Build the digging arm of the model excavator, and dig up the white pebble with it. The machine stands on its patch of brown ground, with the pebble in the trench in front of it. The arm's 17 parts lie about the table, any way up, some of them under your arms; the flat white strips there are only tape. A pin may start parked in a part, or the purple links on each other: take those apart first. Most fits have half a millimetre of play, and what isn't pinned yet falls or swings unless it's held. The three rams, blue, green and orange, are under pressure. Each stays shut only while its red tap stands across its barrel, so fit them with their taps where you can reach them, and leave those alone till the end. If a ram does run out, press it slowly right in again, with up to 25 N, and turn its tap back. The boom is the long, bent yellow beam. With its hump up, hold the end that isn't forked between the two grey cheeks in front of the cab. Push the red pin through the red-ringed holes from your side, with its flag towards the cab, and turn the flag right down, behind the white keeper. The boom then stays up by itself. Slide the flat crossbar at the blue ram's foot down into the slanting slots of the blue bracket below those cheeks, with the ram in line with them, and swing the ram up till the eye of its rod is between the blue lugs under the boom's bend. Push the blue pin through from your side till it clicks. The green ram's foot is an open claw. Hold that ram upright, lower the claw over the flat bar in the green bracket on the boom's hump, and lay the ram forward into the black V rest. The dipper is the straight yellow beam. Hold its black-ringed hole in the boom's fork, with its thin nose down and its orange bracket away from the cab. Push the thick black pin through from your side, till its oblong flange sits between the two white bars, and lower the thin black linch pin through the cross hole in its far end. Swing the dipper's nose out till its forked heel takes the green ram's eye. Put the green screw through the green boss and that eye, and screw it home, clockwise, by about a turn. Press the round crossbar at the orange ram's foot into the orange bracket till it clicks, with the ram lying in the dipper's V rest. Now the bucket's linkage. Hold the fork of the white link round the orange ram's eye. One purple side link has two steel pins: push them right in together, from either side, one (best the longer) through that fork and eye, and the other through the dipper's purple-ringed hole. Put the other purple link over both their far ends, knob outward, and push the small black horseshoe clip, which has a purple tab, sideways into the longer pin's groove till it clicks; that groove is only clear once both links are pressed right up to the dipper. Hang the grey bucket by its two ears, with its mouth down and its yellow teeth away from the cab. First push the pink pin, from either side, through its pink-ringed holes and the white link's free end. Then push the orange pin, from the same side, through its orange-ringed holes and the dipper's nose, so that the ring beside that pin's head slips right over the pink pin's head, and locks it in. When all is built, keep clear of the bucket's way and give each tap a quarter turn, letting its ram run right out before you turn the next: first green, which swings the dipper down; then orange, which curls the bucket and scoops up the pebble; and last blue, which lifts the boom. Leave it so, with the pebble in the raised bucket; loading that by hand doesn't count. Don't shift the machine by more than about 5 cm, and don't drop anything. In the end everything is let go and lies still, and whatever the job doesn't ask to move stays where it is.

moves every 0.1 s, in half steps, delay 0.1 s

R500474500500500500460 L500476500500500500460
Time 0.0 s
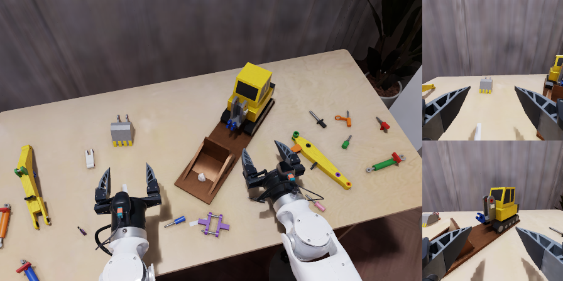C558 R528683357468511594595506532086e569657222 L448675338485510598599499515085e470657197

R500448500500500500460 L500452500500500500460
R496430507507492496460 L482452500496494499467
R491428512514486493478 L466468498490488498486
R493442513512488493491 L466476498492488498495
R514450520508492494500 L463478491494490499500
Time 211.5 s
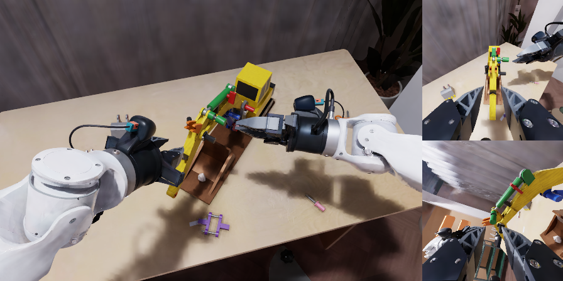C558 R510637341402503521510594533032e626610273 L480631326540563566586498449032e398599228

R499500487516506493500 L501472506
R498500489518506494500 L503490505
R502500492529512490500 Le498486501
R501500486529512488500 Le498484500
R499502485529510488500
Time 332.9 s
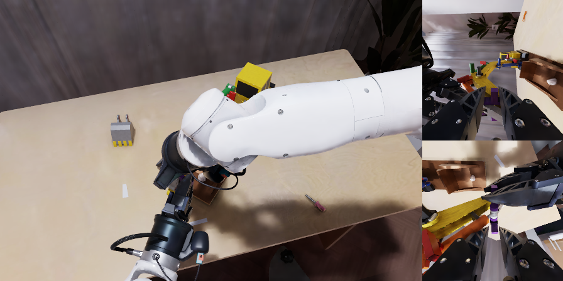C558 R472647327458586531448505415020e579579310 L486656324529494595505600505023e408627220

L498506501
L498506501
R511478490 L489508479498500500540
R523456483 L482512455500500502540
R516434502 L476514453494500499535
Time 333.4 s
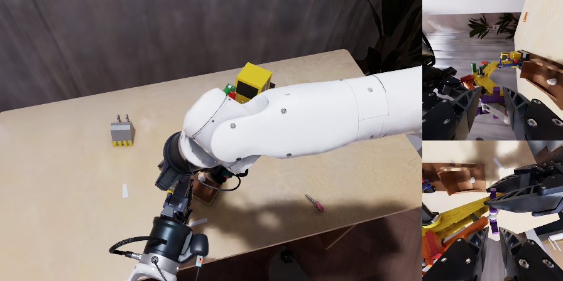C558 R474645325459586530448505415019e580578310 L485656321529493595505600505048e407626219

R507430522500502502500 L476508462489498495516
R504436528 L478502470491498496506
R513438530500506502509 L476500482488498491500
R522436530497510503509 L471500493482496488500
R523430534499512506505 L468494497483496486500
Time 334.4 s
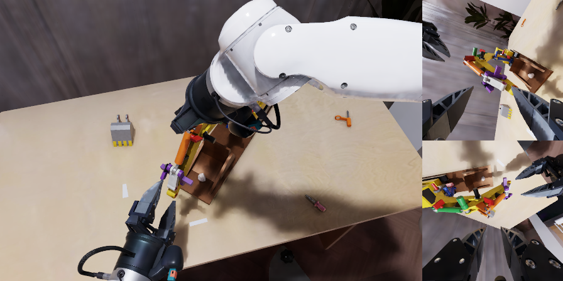C558 R485618336459586531434496425027e592566303 L473655313527511596526595482073e400610210

R557486509488530509500 L465502516474492479500
R561490510489534512500 L461496526474490479500
R557500503489534512500 L461500528474488479500
R554508498487532511500 L464498533476486478500
R552510498487532511500 L461502534474486479500
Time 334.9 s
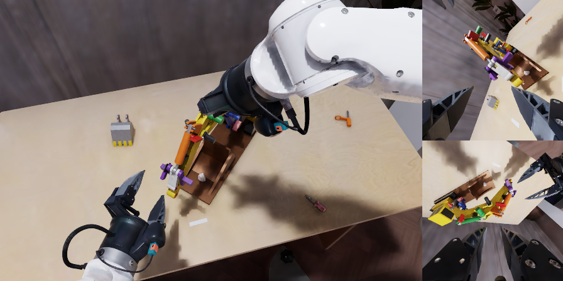C558 R500616338460585534415480451027e604566297 L465656319522531593549579462073e399604209

R548512497487534511500 L462502538474486479500
R546516495487534511500 L457504541476482482500
R545518492487532513500 L461506544476480480500
R543520492487532513500 L465508545476482480500
R543524492485534511500 L464510549478480480500
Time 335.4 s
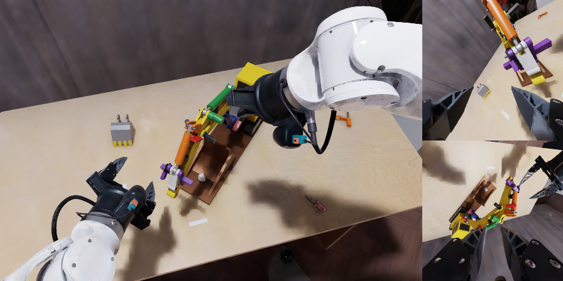C558 R511620337461585536408466479027e613570291 L457658327517548586567559454073e399604213

R541524491485532511500e530532478 L463510551478478480500
R539526491487532513500e530534476 L465514551476478480500
R536526488486534515500 L464514555476478482500e516548545
R536526488487532513500 L466516556477476482500e521550550
R536526488487532513500 L468518556478474480500
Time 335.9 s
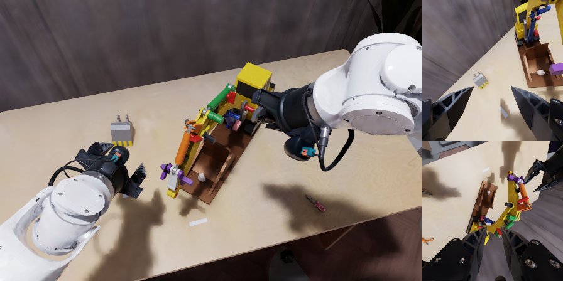C558 R521626336462585538412455513027e621577284 L448662339510564576583536458073e402613223

R534528487487534513500 L466522556477474482500
R534528487487532513500 L467522560479472483500
R534530487487532513500 L470528559481472483500
R533530489486534515500 L472530557481474485500e527506568
R532530487486532515500 L473534553480474487500e527494570
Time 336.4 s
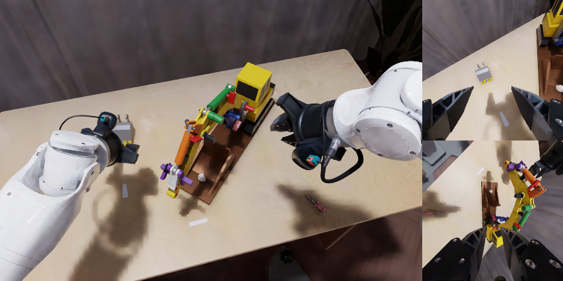C558 R530633334464584540428448545027e627582276 L441669353504577564596515475073e409623239

R532530487489532514500 L473534553484476490500
R530532487489534514500 L480542551484478488500
R530532485486532515500 L480546549484478490500
R530532487486532515500 L483548545486478490500e538484564
R529532488486534515500 L486550542486480490500e538478564
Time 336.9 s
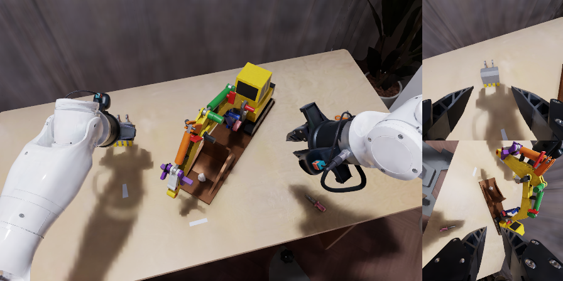C558 R539640332465584542454446570027e632586267 L435679367500585553600504494073e419623255

R528534484486532515500 L483548535488486497500
R530534485489532514500 L493546529495490497500
R530536487489534514500 L497528514497494497500
R528536484486534515500 L498512500e498482510
R528538484486532515500 Le490478506
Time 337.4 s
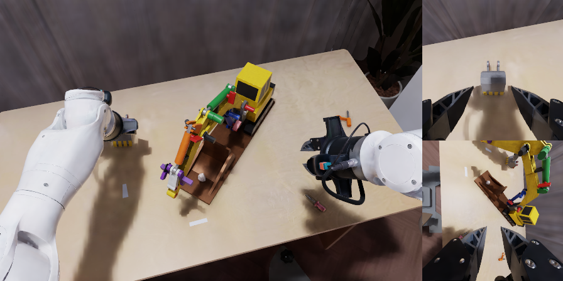C558 R547649329466583544490451586027e635590258 L434688374499588548600499504073e426620266

R528538486488532516500 L490502498
R528538484488534516500 L494500499
R529538482488534516500 L497502497
R529540482488532518500 L497502497
R529542482486532517500e505490470 L497502497e493480504
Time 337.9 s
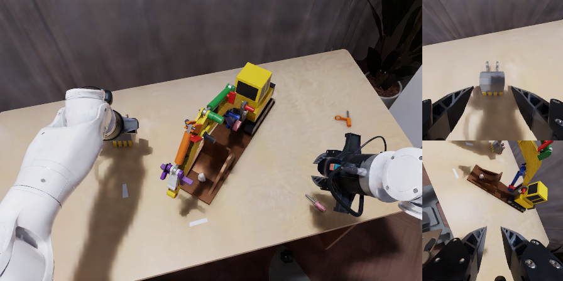C558 R555659326467583545524461589027e636591249 L433688374498588548600501504073e425617266

R528542484488532516500e504486476 L499504498e491478504
R532544485489532514500 L490502498
R531548481488534518500 L495502497
R531548483488534518500 L495502497
R531550481486534515500 L496502499
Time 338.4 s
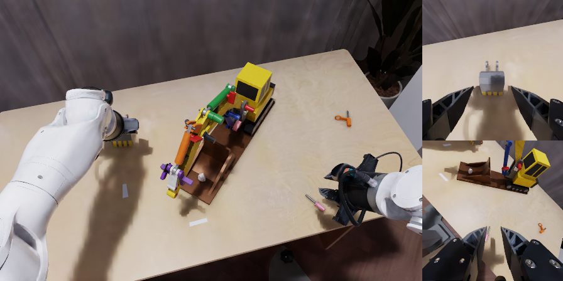C558 R561669322468582547553475581027e637590243 L433688374498588548600500504073e424615267

R531552481488534516500 Le495482505
R530556478490532518500 Le495480505
R530556478490530516500 L490500498
R522538485492518508500 L493502496
R517530488494512507500e501490504 L497502497
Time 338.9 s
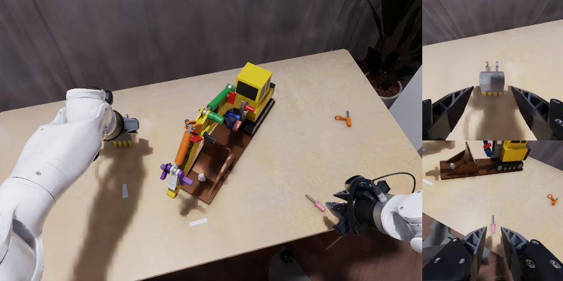C558 R568682318469582548576491565027e637590239 L433688374498588548600501504073e423612268

R515528489496514507500e501490506
R515530487495514505500 Le497484503
R509524490495510505500 Le497482505
R506514493497506503500 L492500498
R502510499 L497500497
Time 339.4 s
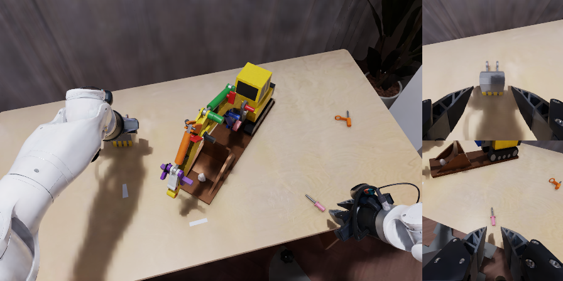C558 R572688316470582548583497556027e637589241 L433688374498588548600501504073e423610268

R502514500500502502500
R502516500498504501500
R502516500
R500514502500502502500 Le499486504
R500510502 Le499484506
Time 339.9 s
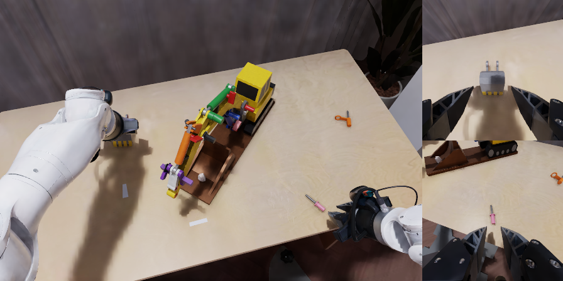C558 R572691316470582548584499555027e637590243 L433688374498588548600500504073e423610268

R500506500 L496500501
hold
hold
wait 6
R499508504500496502500 L499516506
R496516509501492502500 L499532512
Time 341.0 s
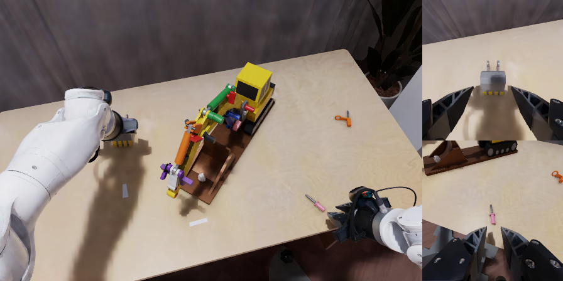C558 R572693316469582548584500555027e637590245 L433689374498588548600500504073e423608269

R497524512502486500500 L497542514
R493528511501484502500 L496544516501500502500
R494530515502490500500 L495534513
R492530515500494500500 L496528507
R491524510 L497514503
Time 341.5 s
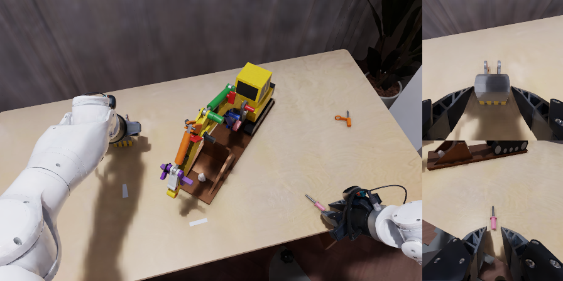C558 R570699320463581546578500563027e636591253 L433697378498587549600500504073e430612273

R494520509 L498506500
R497512503 L498502500498500500460
L499502498500500500460
L498500500500500502460
L499502498500500500460
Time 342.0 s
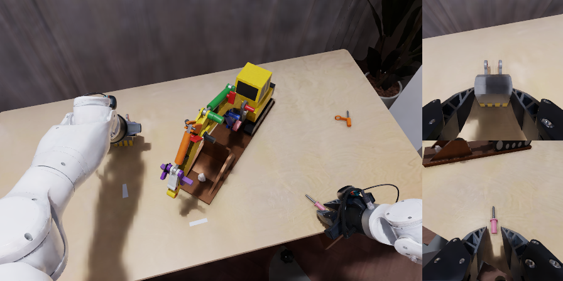C558 R569702321462581545577500563027e635592258 L433698379498588548600500504056e432612274

L498500500500500500460
L499500498500500500460
R500500500500500500473
R500500500500500500473
R500500500500500500487
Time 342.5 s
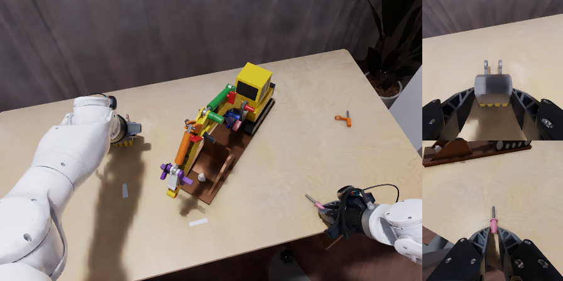C558 R569702321462581545577500563012e635592258 L433698379498587548600500504056e432612274

R500500500500500500491
R500500500500500500491
R500500500500500500491
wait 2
L501482494
L503466488
R500480500 L505452489
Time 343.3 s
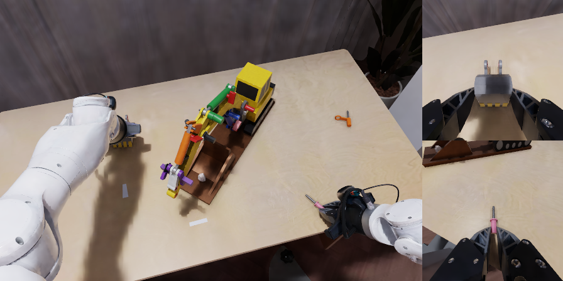C558 R569702321462581545577500563010e635592258 L432697377497588548600501504056e430612273

R500462500 L507448487
R497460505 L506468493
R494470507 L502488500
R497478505
R497480503 Le501486504
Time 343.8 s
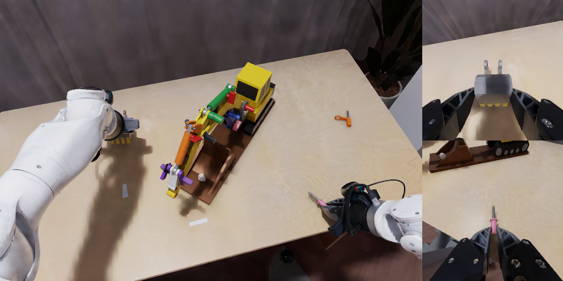C558 R569696321463581545577501563010e636591252 L433689375498587548600500504056e424609270

R497482503 Le501486506
R497482503
R497484503
R497490503
R498494501
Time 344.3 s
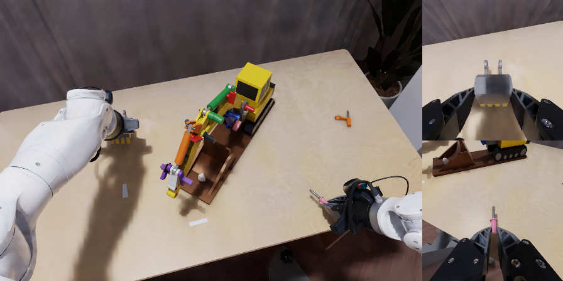C558 R569693321463581545577501563010e637591249 L433689375498588548600500504056e424607270

R500496502
R500496502
R500496502
R500498502
R497498503
R497498503
R498496501
R500496502
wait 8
R485498494496498507491 L508494483499510504490
